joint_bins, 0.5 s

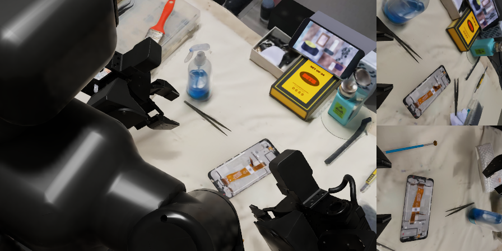R joints 57 -36 -33 -145 -1 27 68, 223 -270 103, 26 59 -76, 94 -35 5, 60. L joints -8 33 -35 -146 47 80 8, 297 -18 105, 36 -64 -68, -87 -49 -1, 59. Camera -123 -300 952, 42 24 -87, 50 -86 0

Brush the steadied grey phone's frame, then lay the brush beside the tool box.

143 103 136 129 143 96 144 140 66 109 62 166 117 115 92 139
